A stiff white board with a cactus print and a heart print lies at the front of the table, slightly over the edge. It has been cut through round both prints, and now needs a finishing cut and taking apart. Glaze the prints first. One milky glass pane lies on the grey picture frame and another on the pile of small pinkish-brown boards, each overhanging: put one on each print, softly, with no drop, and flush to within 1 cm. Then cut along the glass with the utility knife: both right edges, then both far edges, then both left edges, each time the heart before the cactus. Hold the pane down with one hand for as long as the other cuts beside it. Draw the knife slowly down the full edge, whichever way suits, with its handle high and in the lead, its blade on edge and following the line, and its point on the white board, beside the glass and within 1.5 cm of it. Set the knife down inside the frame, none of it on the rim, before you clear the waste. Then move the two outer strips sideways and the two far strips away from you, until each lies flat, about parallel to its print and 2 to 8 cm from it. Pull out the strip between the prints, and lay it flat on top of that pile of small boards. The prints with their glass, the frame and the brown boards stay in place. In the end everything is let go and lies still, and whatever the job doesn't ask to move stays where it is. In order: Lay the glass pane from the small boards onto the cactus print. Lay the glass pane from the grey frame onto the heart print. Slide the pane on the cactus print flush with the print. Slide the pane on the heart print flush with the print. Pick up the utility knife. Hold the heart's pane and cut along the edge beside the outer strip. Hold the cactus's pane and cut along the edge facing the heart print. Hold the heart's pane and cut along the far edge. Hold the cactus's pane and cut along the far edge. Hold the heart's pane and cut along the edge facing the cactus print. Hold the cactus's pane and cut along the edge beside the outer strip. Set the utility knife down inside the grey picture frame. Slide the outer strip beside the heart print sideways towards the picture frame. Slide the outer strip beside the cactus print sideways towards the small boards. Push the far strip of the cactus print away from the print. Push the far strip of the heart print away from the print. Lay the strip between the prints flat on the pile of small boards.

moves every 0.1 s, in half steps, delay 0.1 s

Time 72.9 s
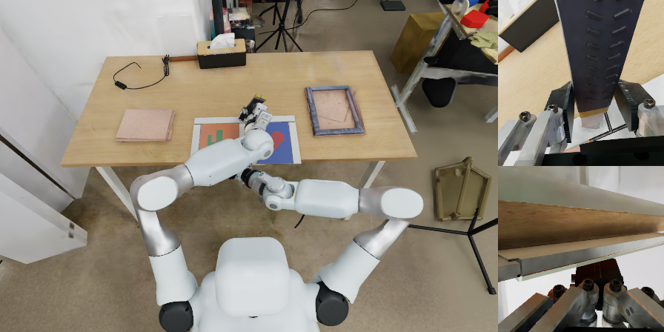C556 R467717406428524565433499426000e608675334 L495700457491538592586550488032e428660334

R546466501 L505480478504552506490
R570470504 L503500474502554506490
R578482500 L501500476502552506490e429496446
R584488501 L503494478504554504490e445494449
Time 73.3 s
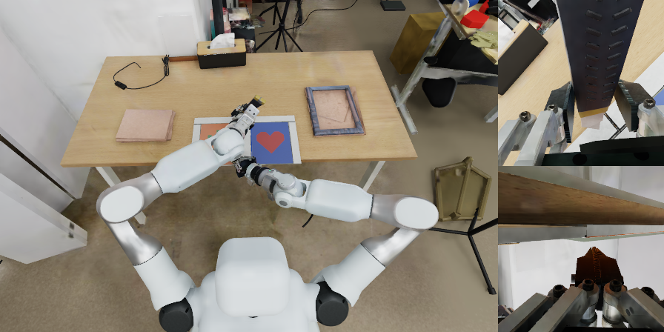C556 R480714406428524565433499426000e617679326 L499699452527538589572554455032e410661327

R584486501500500500500 L497488482508552504490
R584486503 L491492485506550504490
R584484503 L497494486506552504490
R584488501 L495490490508552502490
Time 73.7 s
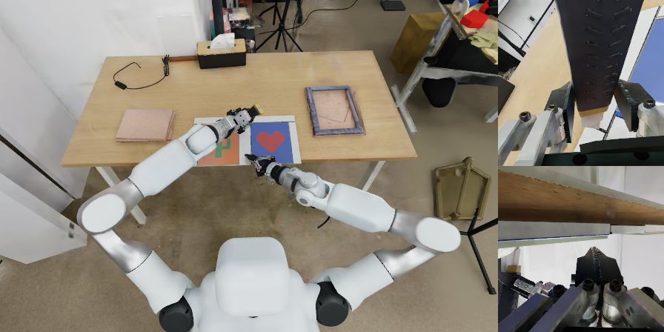C556 R497714406428526565433499426000e630688314 L502699446560536571545558432032e401664322

R584486503502502500500 L492490492508550500490
R584484503 L492490494508550500490
R586482505 L492488494508550500490
R568494508 L492500500508540500490
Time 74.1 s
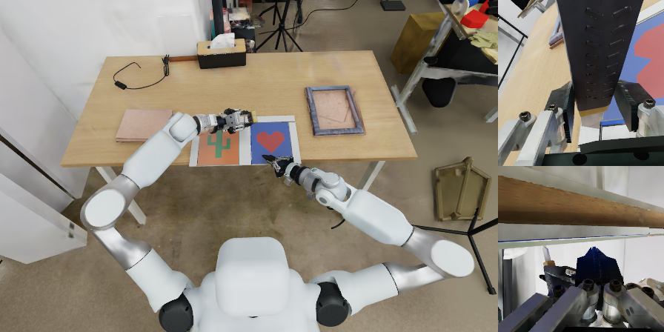C556 R512714406428527564433499426000e637697303 L503700441581535546517561422032e399670327

R548502507 L494516504508532500490
R522508501 L494528506504516500490
R508508502 L493530512
R500506500 L496518506
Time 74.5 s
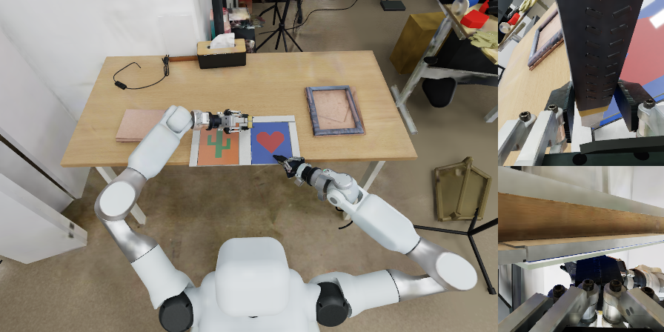C556 R520717407429526565432499426000e640704297 L503706440589535530502563422032e402677334

R500504498 L494514504
L494502506
L494498506
L494498506
